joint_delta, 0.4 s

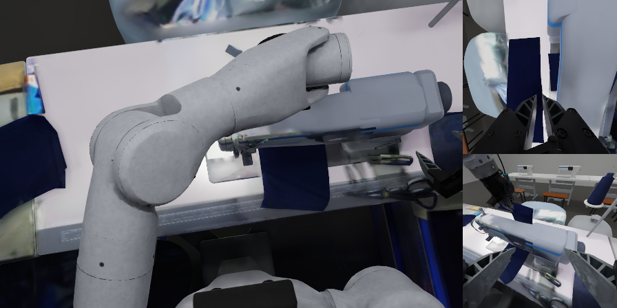R joints 13 58 -9 -128 54 32 49, 246 -405 337, 75 30 -60, 35 -94 -2, 82. L joints 157 107 -146 -64 -82 55 -28, 444 -166 253, 26 -3 -96, -96 0 -26, 9. Camera 148 3 1108, 18 -3 -98, -14 -99 0

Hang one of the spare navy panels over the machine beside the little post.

L421462436280235538797491
